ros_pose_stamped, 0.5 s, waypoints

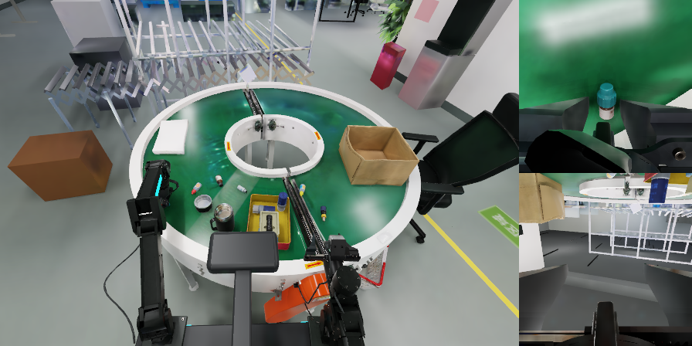R 244 -262 184, 100 -4 -7, 3 100 -3, 84. L 497 400 12, -1 21 -98, -100 -2 0, 32. Camera -124 -8 870, 69 -3 -72, -1 -100 3
right_pose: {position: {x: 0.2436, y: -0.2620, z: 0.1843}, orientation: {x: 0.002, y: 0.731, z: -0.024, w: 0.682}}
right_gripper: {position: 0.0838}
left_pose: {position: {x: 0.4968, y: 0.3997, z: 0.0116}, orientation: {x: -0.710, y: 0.696, z: 0.078, w: 0.074}}
left_gripper: {position: 0.0317}

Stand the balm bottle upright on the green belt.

left_pose: {position: {x: 0.4972, y: 0.3907, z: 0.0144}, orientation: {x: -0.681, y: 0.664, z: 0.219, w: 0.217}}
left_gripper: {position: 0.0333}
